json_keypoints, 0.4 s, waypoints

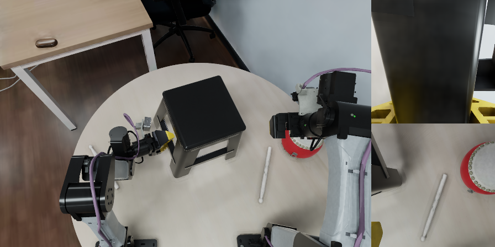R 277 -280 302, 44 -1 -90, -1 -100 0, 94. L 349 77 120, 35 -93 -12, -11 -17 98, 40. Camera -34 17 889, 50 0 -87, -4 -100 -2
{"right": {"points": [224.5, -279.1, 409.7, 278.0, -222.9, 301.9, 276.6, -337.3, 302.2]}, "left": {"points": [307.1, 188.9, 134.3, 345.9, 72.4, 149.6, 352.6, 82.4, 90.6]}}

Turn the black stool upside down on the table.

{"right": {"points": [224.4, -279.1, 409.8, 278.0, -222.8, 301.9, 276.7, -337.2, 302.2]}, "left": {"points": [314.3, 214.5, 198.3, 360.1, 103.1, 197.4, 371.8, 109.8, 182.7]}}
